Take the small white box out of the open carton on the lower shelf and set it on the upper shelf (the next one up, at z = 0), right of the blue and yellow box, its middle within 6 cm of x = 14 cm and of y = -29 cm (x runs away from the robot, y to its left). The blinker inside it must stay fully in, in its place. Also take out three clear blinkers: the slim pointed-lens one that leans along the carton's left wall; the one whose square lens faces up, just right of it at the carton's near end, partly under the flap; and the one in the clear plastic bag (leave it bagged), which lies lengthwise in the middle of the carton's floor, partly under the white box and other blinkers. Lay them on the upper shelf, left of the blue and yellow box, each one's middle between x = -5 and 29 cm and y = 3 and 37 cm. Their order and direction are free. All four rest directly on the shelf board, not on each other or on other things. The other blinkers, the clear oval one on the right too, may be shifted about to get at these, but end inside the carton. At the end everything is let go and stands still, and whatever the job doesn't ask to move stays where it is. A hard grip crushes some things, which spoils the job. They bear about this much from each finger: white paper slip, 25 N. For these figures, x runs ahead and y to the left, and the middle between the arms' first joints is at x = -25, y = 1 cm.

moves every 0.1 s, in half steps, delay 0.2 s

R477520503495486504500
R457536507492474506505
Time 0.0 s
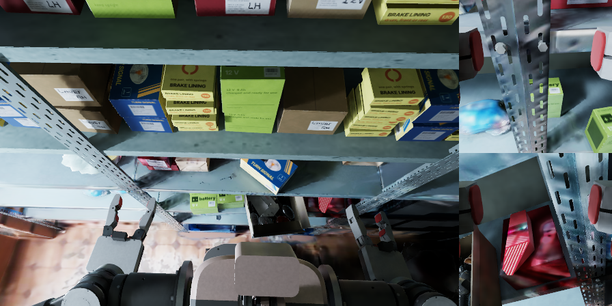C567 R618774304502537593593534485104e659699185 L412760312509529595599505489104e349705220

R439540510489468506500
R430534512491468508500
R417528515493468508500
R409522517495468507500
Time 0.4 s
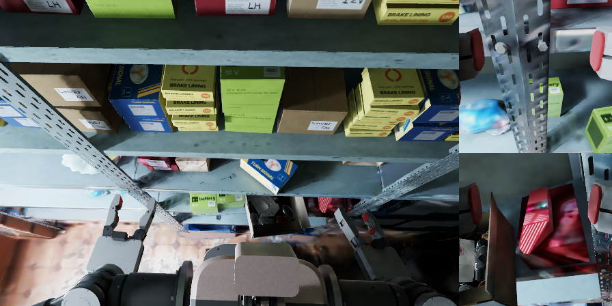C567 R605783305479543588592539503106e666700194 L412760312509529595599505489106e349705220

R405514522498470507500
R404508524498474507500
R400502526498476507500
R398498526499476506500
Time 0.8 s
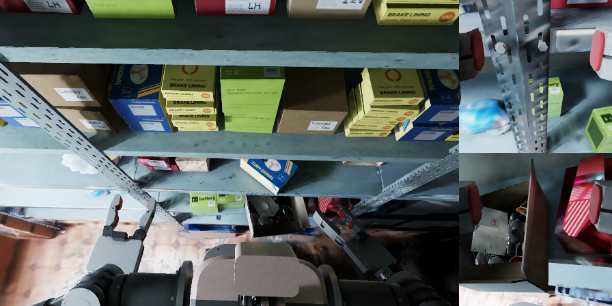C567 R585789308457547577587544522106e669709199 L412760312509529595599505489106e349705220

R397496529498478504500
R394494528495480504500
R401500523490480500500
R406500530489480496500
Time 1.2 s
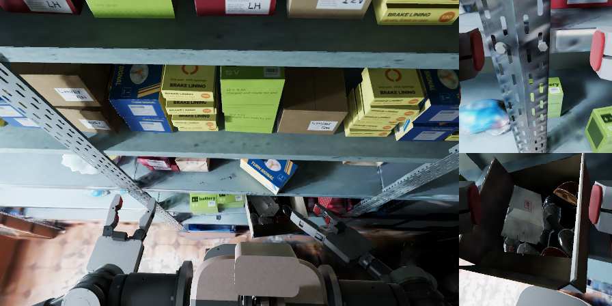C567 R563793310444550565581547534106e661733202 L412760312509529595599505489106e349705220

R429510524484482493500
R448512521480486491500
R480522513477490488500
R500524510477490488500
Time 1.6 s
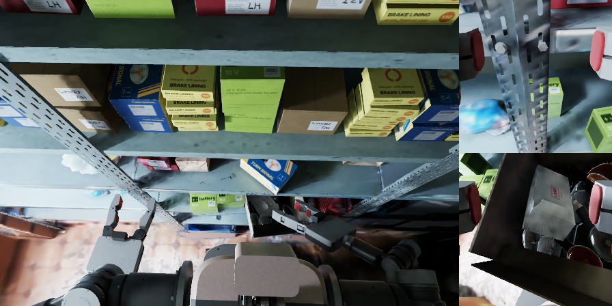C567 R549799313440563549580548536106e645760221 L412760312509529595599505489106e349705220

R515524509477494488500
R522526502477496488500
R511510504489496496500
R497496505
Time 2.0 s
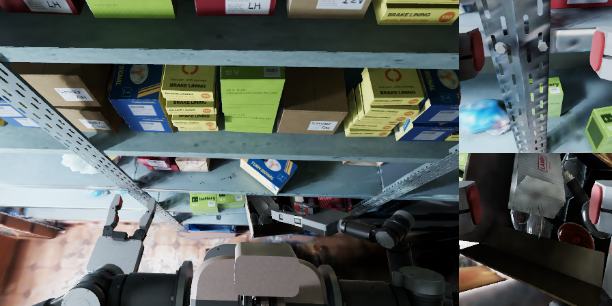C567 R553807313446578532584546530106e638766242 L412760312509529595599505489106e349705220

R496496501
R494494502
R495494504
R494494502
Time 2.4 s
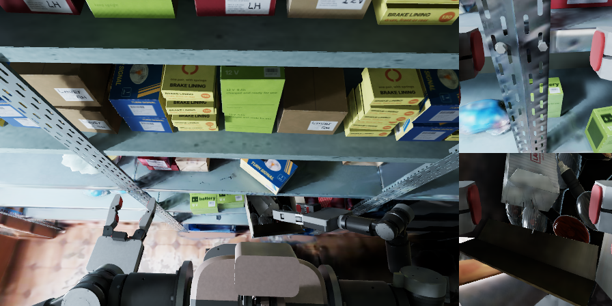C567 R552807314445577532583546530106e637766245 L412760312509529595599505489106e349705220

R497496500
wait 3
R480518511503498500500
R462538523508498501500
R459542523507498502500
R460544517504498502500
R464540516
R467538513
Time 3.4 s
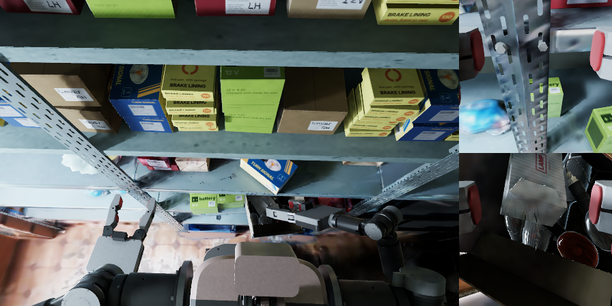C567 R544816319444575535582546534106e633768243 L412760312509529595599505489106e349705220

R470534514
R472532513
R478526510
R482522509
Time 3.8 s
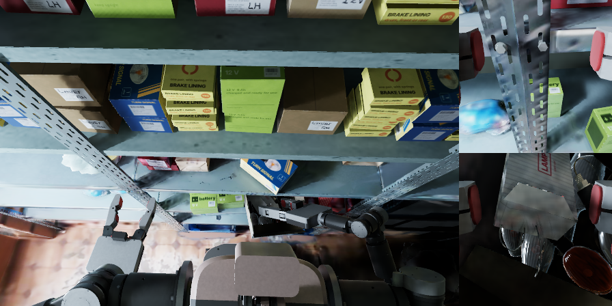C567 R538823322444575535582546534106e629770242 L412760312509529595599505489106e349705220

R491510505
hold
R500500500500498500460
R500500500500498500460
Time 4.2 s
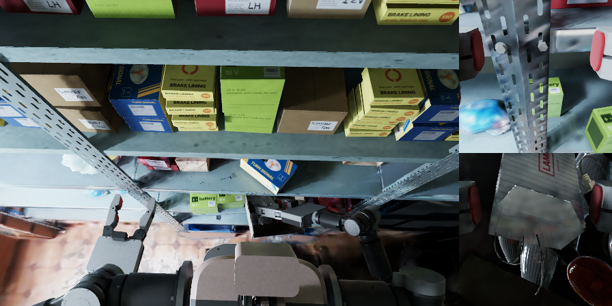C567 R536826323444575534582546533106e627771242 L412760312509529595599505489106e349705220

R500500500500500500460
R500500500500500500460
R500500500500500500460
R500500500500500500460
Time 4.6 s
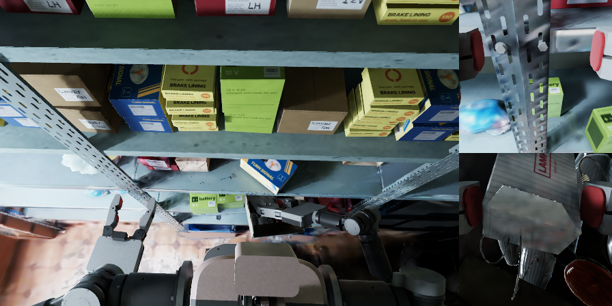C567 R536826323444575534582546534080e627770243 L412760312509529595599505489106e349705220

R506480495
R512462490
R514454492
R512454490
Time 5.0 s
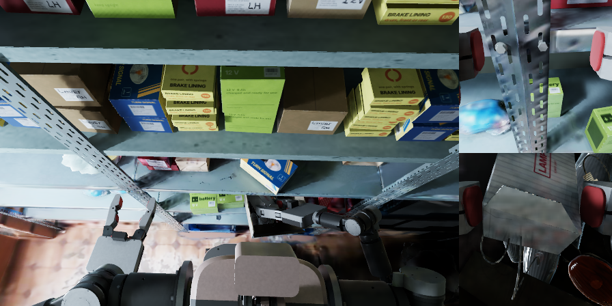C567 R536822321443575534582546535081e628770244 L412760312509529595599505489106e349705220

R516452487
R519446485
R521442481
R521438475
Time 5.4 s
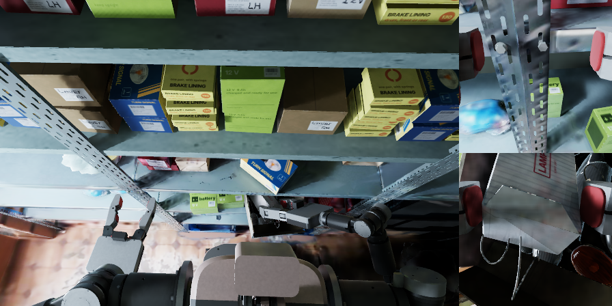C567 R540811318443575534582546534081e629769247 L412760312509529595599505489106e349705220

R513464487
R504492499
hold
hold
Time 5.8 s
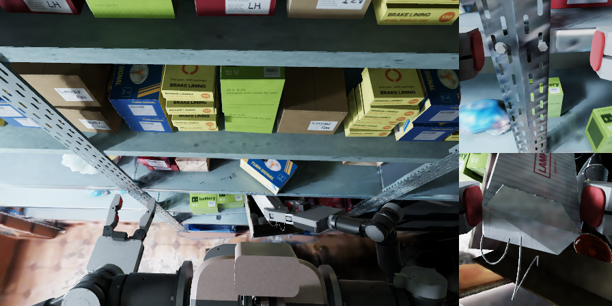C567 R542803315443575534582546535081e631767249 L412760312509529595599505489106e349705220

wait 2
R512484477506490501490
R524468453511480501490
R535458444514476502490
R539450443515474503490
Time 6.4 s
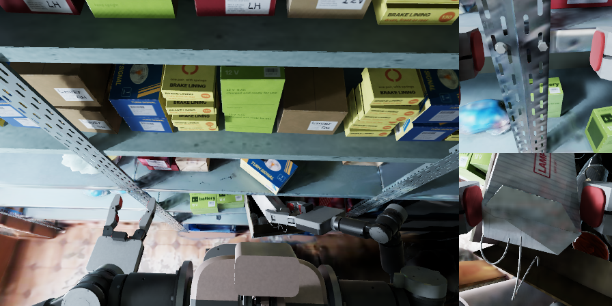C567 R545799310440573533579545543081e636766246 L412760312509529595599505489106e349705220

R546438445514474504490
R548430448515474506490
R549426458518474506490
R551420462516476507490
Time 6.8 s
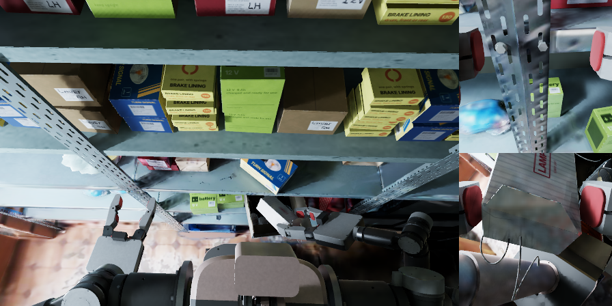C567 R553785298431567528565541564081e649759238 L412760312509529595599505489106e349705220

R553418473515480506490
R552416479518480506490
R554416490522484505490
R556418499521490504490
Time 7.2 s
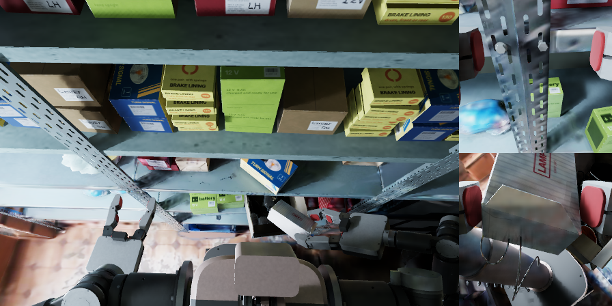C567 R564767291423559523550534579081e659750232 L412760312509529595599505489106e349705220

R557418516524496498490
R559424529527500496490
R554440539528506490490
R550452550528512487490
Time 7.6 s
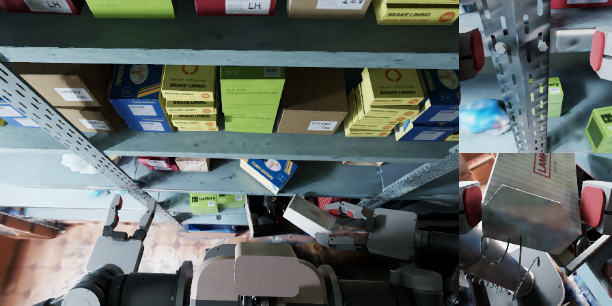C567 R576749294422555530546519586081e665743232 L412760312509529595599505489106e349705220

R543472553526516484490
R537482555522520482490
R531494555521520481490
R525502554519520479490
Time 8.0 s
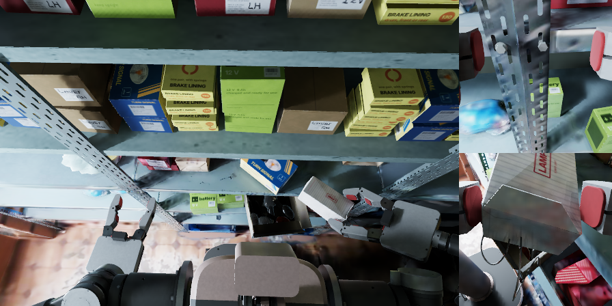C567 R585742305433555549557497582081e667738233 L412760312509529595599505489106e349705220

R518510547516518482490
R515518542513516484490
R507526531508510491490
R499532518503504495490
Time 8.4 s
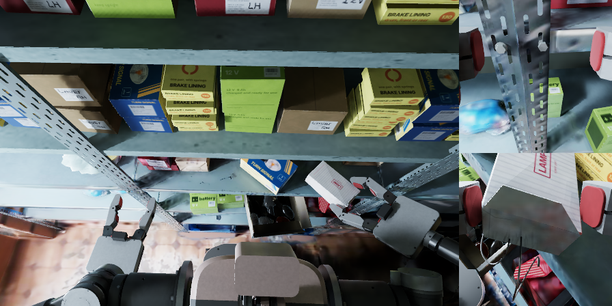C567 R591744316449557565566478572081e668737233 L412760312509529595599505489106e349705220

R496530508
R497524503e472538507
R497512500e482524507
hold
